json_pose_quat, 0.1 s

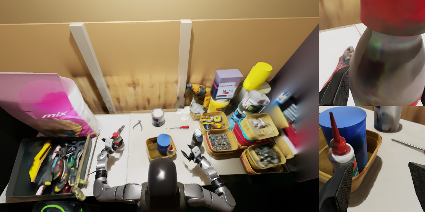R 275 -157 148, 73 62 -27, 65 -76 -1, 56. L 348 310 136, 90 -32 -30, -33 -94 2, 60. Camera -86 24 1065, 62 0 -78, 1 -100 1
{"right": {"position": [0.275, -0.157, 0.148], "rotation": [0.211, -0.748, -0.272, -0.568], "gripper": 0.056}, "left": {"position": [0.348, 0.310, 0.136], "rotation": [0.107, 0.796, -0.128, 0.582], "gripper": 0.060}}

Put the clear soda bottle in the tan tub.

{"right": {"position": [0.276, -0.157, 0.148], "rotation": [0.211, -0.747, -0.272, -0.568]}, "left": {"position": [0.357, 0.257, 0.187], "rotation": [0.153, 0.776, -0.178, 0.586], "gripper": 0.046}}
